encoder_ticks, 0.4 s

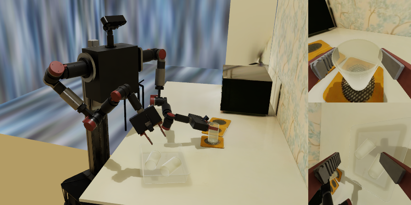R joints 131 -115 -89 -90 -10 100 44, 531 -98 202, 49 25 -84, -48 -72 -50, 70. L joints -97 -101 131 -73 75 96 -96, 541 392 113, 54 78 -31, 82 -57 -1, 70. Torso joints 530. Base. Head 0 48. Camera 1477 -1072 890, -66 67 -34, 71 71 0
3543,744,1032,1027,1934,3190,2548,70,948,899,3542,1216,2900,3142,955,70,530,0,0,2048,2048,2593

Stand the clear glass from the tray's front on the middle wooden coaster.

3629,758,1194,1150,1954,3336,2599,70,963,869,3579,1160,2930,3197,1011,70,530,0,0,2048,2048,2593
